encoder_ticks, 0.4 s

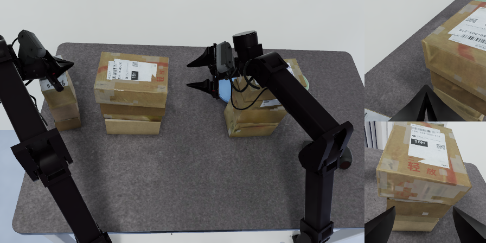R joints 25 123 124 -40 -47 -45, 449 45 277, 17 88 -45, 98 -8 21, 64. L joints 30 127 137 -81 63 77, 478 394 282, 56 -70 -45, -81 -58 -11, 0. Camera -116 189 911, 53 -14 -84, -8 -99 11
2330,3453,3454,1587,1516,1533,64,2385,3490,3605,1130,2761,2919,0

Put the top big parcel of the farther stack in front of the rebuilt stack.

2332,3460,3457,1596,1517,1534,64,2384,3487,3601,1125,2772,2920,0
